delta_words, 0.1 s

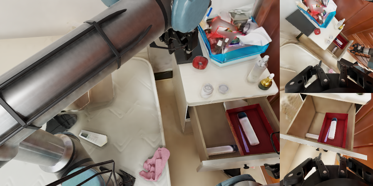R 388 789 115, -8 96 27, 95 -1 32, 60. L 57 436 397, 17 97 -18, 68 -25 -70, 61. Camera 752, -14 85 51, 99 16 0

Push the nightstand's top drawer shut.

R left 2 down 5 away 21 tipaway 1 close 1 L right 0 open 1
